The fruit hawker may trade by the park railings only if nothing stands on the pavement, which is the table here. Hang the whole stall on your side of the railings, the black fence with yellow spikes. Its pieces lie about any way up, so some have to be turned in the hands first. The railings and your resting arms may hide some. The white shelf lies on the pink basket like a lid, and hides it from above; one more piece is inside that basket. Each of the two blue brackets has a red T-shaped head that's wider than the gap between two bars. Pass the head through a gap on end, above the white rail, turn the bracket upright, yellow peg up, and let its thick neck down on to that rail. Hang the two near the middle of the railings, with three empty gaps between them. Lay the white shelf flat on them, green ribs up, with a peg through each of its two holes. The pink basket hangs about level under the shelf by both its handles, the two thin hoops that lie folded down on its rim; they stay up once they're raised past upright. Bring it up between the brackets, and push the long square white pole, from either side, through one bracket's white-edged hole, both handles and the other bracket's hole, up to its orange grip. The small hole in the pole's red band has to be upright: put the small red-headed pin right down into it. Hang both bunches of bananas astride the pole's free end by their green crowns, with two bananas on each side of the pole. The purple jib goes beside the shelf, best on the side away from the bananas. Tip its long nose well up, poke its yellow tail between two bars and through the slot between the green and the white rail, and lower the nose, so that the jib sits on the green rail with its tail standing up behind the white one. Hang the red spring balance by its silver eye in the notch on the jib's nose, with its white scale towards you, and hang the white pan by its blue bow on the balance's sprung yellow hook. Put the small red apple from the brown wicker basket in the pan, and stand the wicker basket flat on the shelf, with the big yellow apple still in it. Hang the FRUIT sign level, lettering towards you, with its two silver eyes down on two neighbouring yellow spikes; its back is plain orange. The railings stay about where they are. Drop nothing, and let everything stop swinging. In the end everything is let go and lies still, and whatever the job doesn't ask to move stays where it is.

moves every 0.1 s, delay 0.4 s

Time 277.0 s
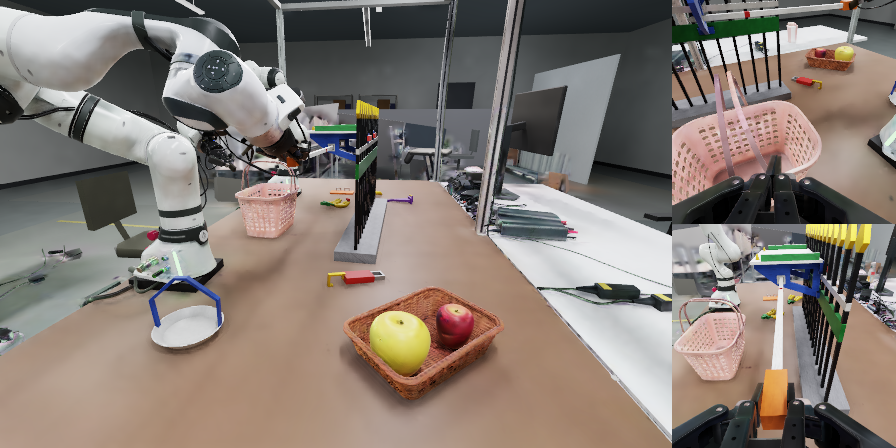C519 R474528455517547586598499481024e343478412 L396551568572551453445500417000e408454682

R502497503
R502497502
R502497502
R502497502
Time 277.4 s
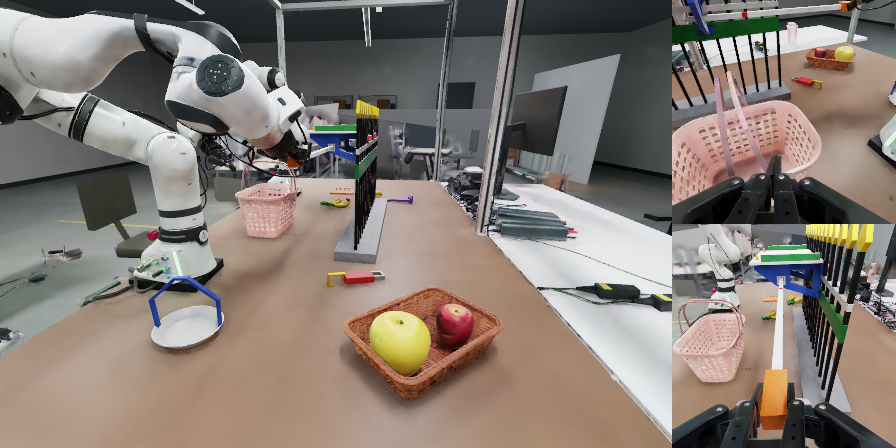C519 R474529456517547587598499481024e343479412 L396551568572551453445500417000e408454682

R501498501
hold
hold
hold
hold
